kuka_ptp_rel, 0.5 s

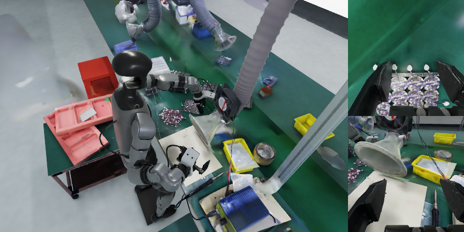R joints 15 -17 -71 -39 24 48 80, 171 -279 162, 89 39 -25, 39 -92 -3, 80. L joints -91 16 -82 72 -59 51 -33, 407 58 13, 28 -26 -92, -65 -76 2, 65. Camera -109 -632 892, 28 60 -74, 90 -43 0

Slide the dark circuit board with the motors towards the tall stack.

L: PTP_REL {A1 -0.05, A2 -0.38, A3 -0.03, A4 0.48, A5 0.07, A6 -0.15, A7 -0.50}
L: GRIP(65.8)
